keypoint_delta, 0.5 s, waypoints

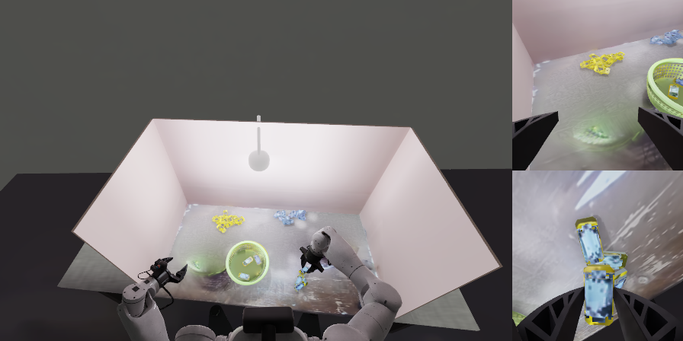R 221 1229 434, -25 94 -23, 59 -4 -81, 27. L -395 1093 421, 32 56 76, 92 3 -40, 90. Camera 1322, -2 73 68, 100 2 0

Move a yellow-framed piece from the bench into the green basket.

R281482496553512522549514555
